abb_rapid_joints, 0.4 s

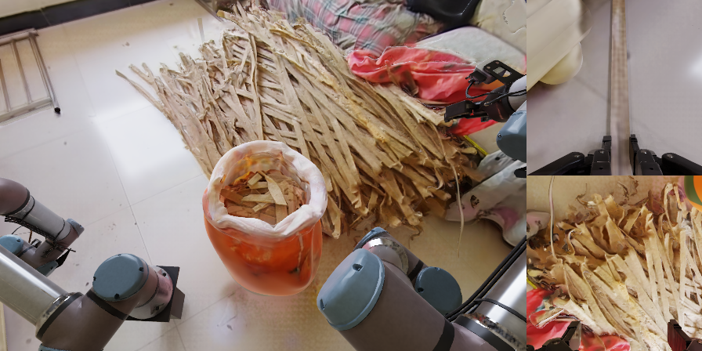R joints 46 -127 110 -95 -69 -42, 379 -442 745, 51 1 -86, -4 100 -1, 88. L joints 152 -17 101 -200 -85 175, 163 1033 15, 12 40 -91, 94 -35 -4, 21. Camera -150 50 1265, 53 0 -85, 5 -100 2
T_ROB_R: MoveAbsJ [45.6,-126.8,110.0,-95.2,-69.2,-41.9], vmax, fine, tool0;
T_ROB_R: g_MoveTo 87.6;
T_ROB_L: MoveAbsJ [151.9,-16.6,101.3,-199.7,-85.3,174.7], vmax, fine, tool0;
T_ROB_L: g_MoveTo 20.8;

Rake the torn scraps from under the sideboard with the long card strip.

T_ROB_L: MoveAbsJ [154.4,-17.5,101.2,-197.4,-91.5,188.3], vmax, fine, tool0;
T_ROB_L: g_MoveTo 0.0;
